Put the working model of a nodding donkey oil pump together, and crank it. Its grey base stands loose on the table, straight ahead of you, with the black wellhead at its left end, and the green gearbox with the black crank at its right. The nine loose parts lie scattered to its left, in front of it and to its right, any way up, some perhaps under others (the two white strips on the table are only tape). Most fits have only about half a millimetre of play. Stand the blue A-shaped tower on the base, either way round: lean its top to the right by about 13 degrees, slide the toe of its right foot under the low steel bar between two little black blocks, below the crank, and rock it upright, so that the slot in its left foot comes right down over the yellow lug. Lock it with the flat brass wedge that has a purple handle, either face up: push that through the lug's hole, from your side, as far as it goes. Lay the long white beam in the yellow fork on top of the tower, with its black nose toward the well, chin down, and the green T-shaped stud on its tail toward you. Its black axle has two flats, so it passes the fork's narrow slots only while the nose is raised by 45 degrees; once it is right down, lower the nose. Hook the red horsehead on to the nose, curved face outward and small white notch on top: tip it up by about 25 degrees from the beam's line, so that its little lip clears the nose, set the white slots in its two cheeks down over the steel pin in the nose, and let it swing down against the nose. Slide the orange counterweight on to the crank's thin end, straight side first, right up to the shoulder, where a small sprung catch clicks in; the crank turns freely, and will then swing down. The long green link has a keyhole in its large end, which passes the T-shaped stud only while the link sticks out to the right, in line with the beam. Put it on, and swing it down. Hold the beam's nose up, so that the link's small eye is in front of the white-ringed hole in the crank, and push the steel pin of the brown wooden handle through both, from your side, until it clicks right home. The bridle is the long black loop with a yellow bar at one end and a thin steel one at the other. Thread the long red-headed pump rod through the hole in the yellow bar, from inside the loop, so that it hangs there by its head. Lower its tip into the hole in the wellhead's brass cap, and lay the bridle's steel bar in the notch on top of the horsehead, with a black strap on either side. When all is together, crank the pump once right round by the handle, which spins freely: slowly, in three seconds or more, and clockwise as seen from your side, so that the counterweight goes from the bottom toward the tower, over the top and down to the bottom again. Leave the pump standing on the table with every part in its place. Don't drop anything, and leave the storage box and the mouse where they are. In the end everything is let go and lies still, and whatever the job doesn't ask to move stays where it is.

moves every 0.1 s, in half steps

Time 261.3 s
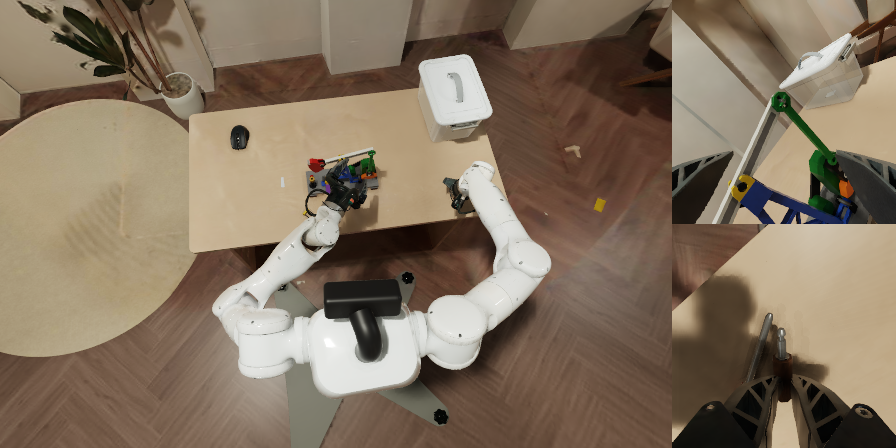C571 R614815391508596525412495548013e618726301 L518766391545518588564562455084e433763279

R498476506
R498488506
R500494504
R500494504
R500494504
